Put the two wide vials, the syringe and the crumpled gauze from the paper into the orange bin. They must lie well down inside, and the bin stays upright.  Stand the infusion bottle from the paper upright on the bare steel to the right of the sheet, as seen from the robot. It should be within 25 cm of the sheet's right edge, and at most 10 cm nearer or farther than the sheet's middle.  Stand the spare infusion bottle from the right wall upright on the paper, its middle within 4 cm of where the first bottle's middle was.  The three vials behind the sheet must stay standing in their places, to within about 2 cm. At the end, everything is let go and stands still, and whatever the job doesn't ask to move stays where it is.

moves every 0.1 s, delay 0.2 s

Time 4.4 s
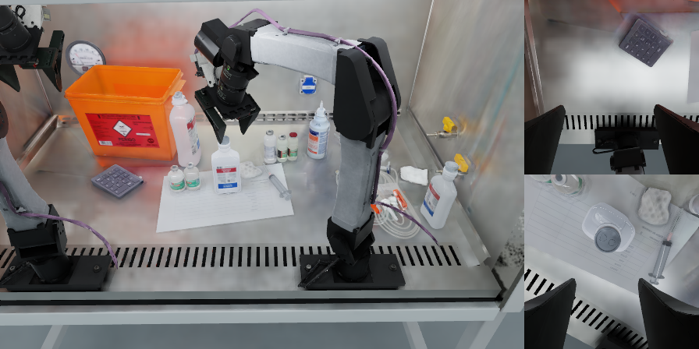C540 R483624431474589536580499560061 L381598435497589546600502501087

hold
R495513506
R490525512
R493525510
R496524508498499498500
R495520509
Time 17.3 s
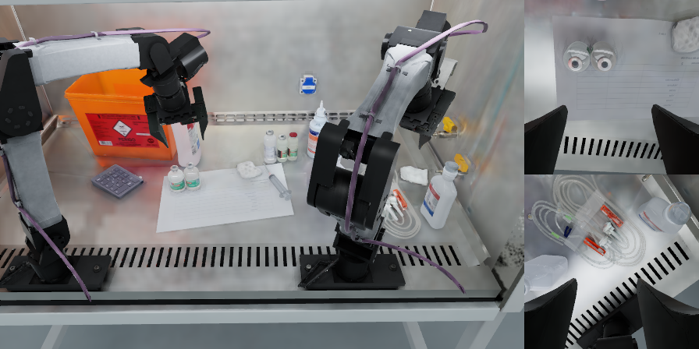C540 R580613410538581545577499436058 L456633435500592540597491523081

R511504491 L532508505503495497500
R511504492502498500500 L532508506503494497490
R514505492503499500500 L535507507504494496490
R519506490503500499500 L543510507504494496494
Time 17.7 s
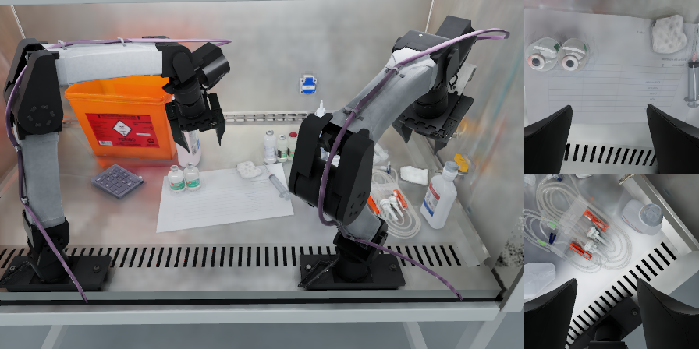C540 R587613406542579544573499432058 L467638436500592540596488526071

R512505493 L533509505503495497500
R508506496502497500500 L533509506503495497490
R509508498502497501500 L536508507504494496490
R511510497502499501500 L543511507504494496494
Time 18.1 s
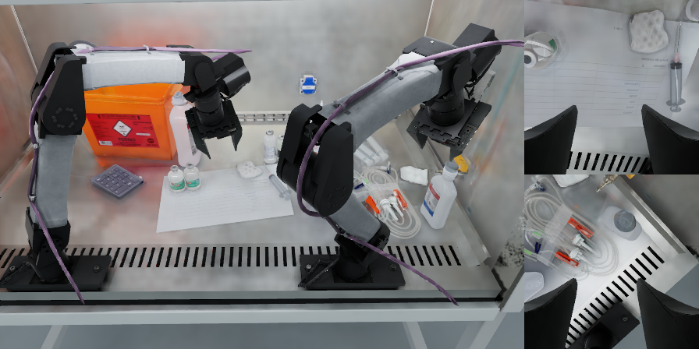C540 R593614402546577544570499429058 L478643436501591541594486530061

R507509499 L533510504503495497500
R504510502501498502500 L532511504503495497490
R503511504502497502500 L535510506503495497490
R504513503502498502500 L542513506503495497494
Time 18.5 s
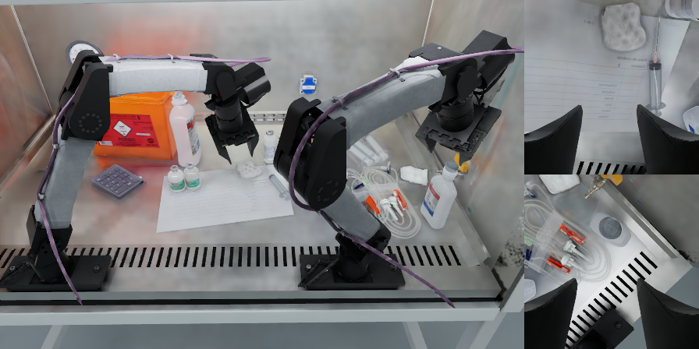C540 R598616400548576544569498428058 L489648437501591541593483533051

R502512502501498502500 L531512502502496499500
R499508503501498503500 L527513501502496499500
R498506502501498503500 L525510503502496498500
R498505502501498502500 L526509504503496498500
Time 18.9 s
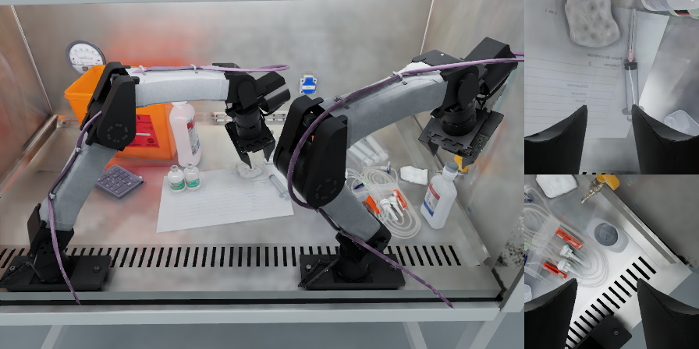C540 R600618400548575545569498428058 L500653437502591542591481536043

R498504502 L522511502502497499500
R497504502 L518510501502497500500
R497503502 L514506501502498500500
R498502501 L512505501502498500500
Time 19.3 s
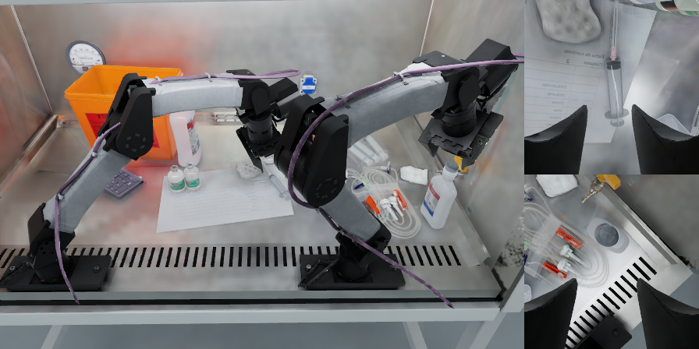C540 R600619401547575545570499429058 L507656438502591542590480539043

L510505501
L509507501
L508508500
L508509500
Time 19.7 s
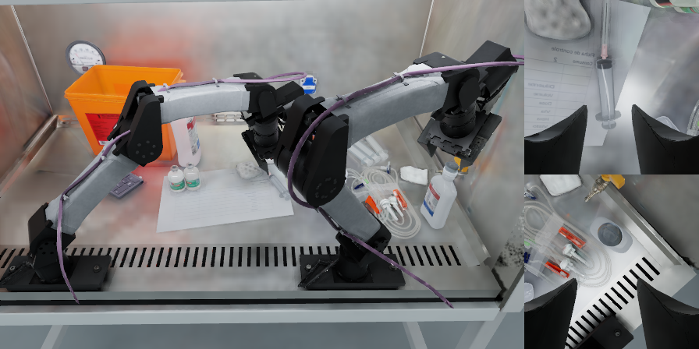C540 R599619401546576546571500429058 L510658438502591542589479540043

L507507499502499501500
L505504499
L504502500
L503500501
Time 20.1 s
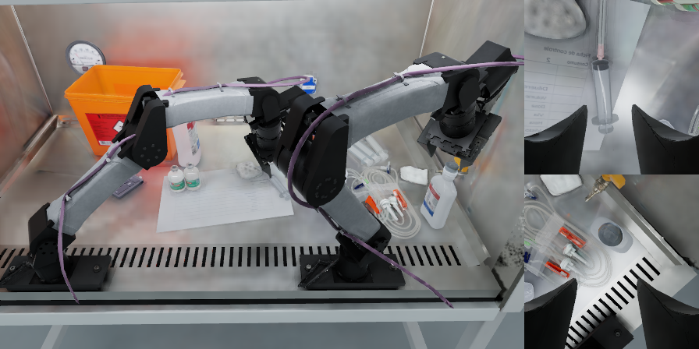C540 R599619401546576547571500429058 L511660438502591542589480541043

L503500500
L502501500
L502501500
L501501500
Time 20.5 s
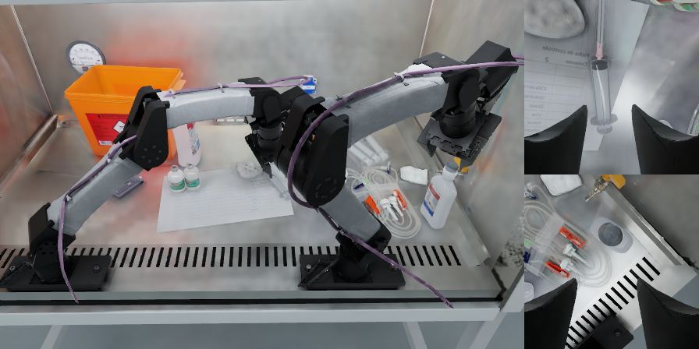C540 R599619401546576547571500429058 L512660438501590543589479541043

hold
hold
hold
hold
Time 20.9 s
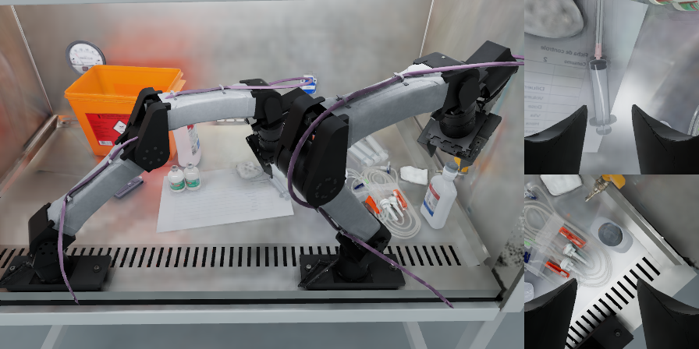C540 R599619401546576547571500429058 L512661438501590544589479541043

L501510499499501501500
L502520498498502503500
L502527497497502504500
L501529496497502504500
L499522496497502503500
L499515497498502502500
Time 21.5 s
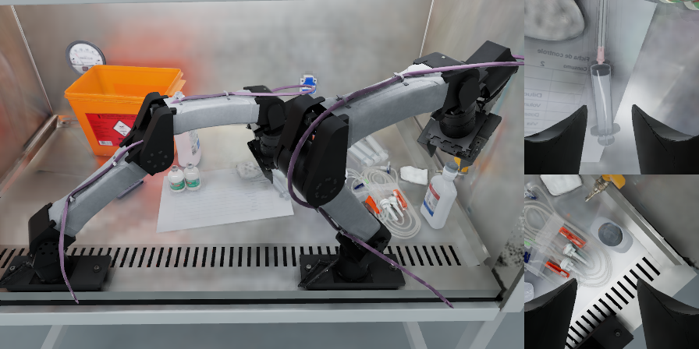C540 R599619401546576547571500429058 L512667438498591542590483541043

L499511498498502502491
L499510497498502502491
L499508497498502502495
L500503498
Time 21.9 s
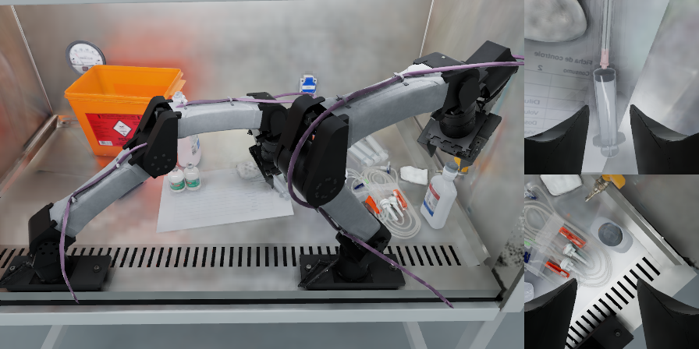C540 R599619401546576547571500429058 L512670438496591542590485541037

L500501498
L500502498
L499502498499501500466
L499502497499501500466
